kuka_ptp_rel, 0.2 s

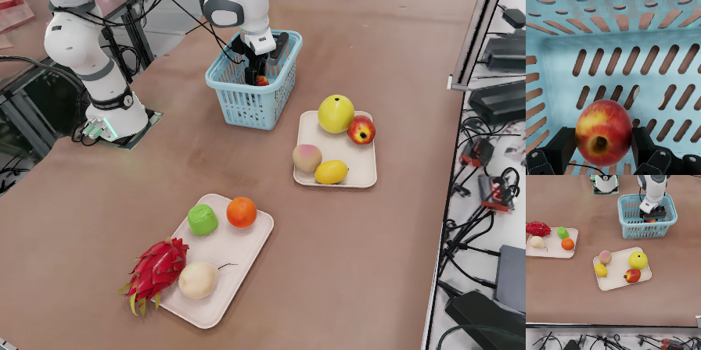R joints 30 13 6 -141 16 150 20, 366 295 43, -13 11 -99, 3 -99 -11, 61. Camera 860 -604 732, -34 56 -75, 91 40 -11

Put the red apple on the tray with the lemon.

GRIP(20.1)
